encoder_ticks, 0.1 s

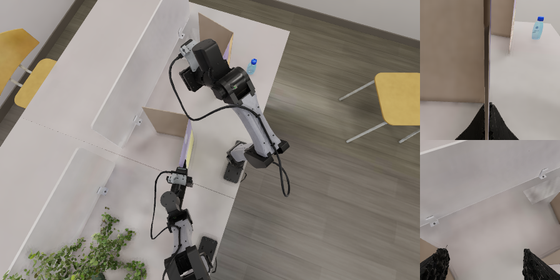R joints -30 74 111 -75 -1 -2, 264 -373 416, 69 -36 -63, -47 -88 0, 59. L joints -46 91 26 54 33 6, 206 -118 151, 18 -97 -15, -98 -18 0, 2. Camera 47 9 1059, 10 -27 -96, -94 -35 0
1711,2894,3307,1193,2033,2030,59,1527,3080,2344,2668,2420,2118,2

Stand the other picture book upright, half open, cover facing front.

1711,2894,3307,1193,2033,2030,58,1538,3119,2331,2714,2442,2124,0
